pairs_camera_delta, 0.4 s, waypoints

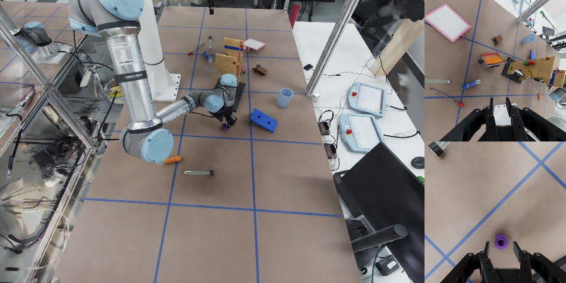R 74 -103 1261, 0 58 82, -67 -61 43, 60. L -4 -817 1387, 6 88 47, 12 46 -88, 33. Camera 1008, 0 -58 -82

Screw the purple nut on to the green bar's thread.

R: position x=+0 y=+13 z=+19 rotation rx=+0.0 ry=-0.4 rz=-0.5 grip=-1 | L: position x=+0 y=+0 z=+0 rotation rx=+0.0 ry=+0.0 rz=+0.1 grip=-1
